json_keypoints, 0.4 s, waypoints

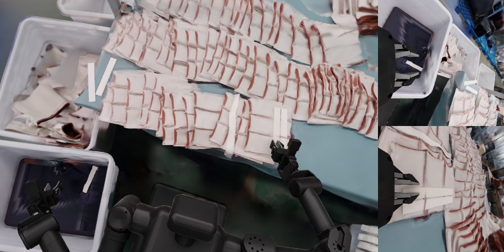R 493 -312 76, 65 26 -71, 19 -96 -18, 22. L -32 629 149, 51 29 -81, 50 -87 0, 45. Camera 151 39 1454, 21 6 -98, 31 -95 0
{"right": {"points": [414.6, -343.1, 161.4, 489.2, -291.4, 80.1, 497.2, -331.8, 72.6]}, "left": {"points": [-92.4, 594.4, 246.7, -15.7, 601.3, 149.1, -47.8, 657.4, 149.3]}}

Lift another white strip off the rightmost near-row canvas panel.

{"right": {"points": [418.3, -342.0, 152.9, 493.1, -290.1, 71.9, 501.2, -331.7, 64.2]}, "left": {"points": [-91.8, 594.5, 246.7, -14.9, 601.0, 149.1, -47.2, 657.8, 149.3]}}
